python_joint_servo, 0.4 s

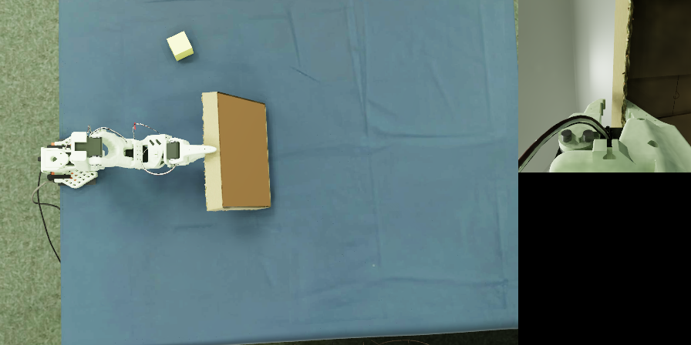R joints 0 12 57 -89 3, 276 -1 159, 94 0 35, 35 -1 -94, 14. Camera 334 -131 1209, 3 8 -100, 100 -3 3
arm.servo_j([0.004, 0.202, 0.995, -1.556, 0.057])
arm.gripper.move(0.014)

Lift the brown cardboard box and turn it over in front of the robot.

arm.servo_j([0.005, -0.148, 1.209, -1.100, 0.063])
arm.gripper.move(0.078)
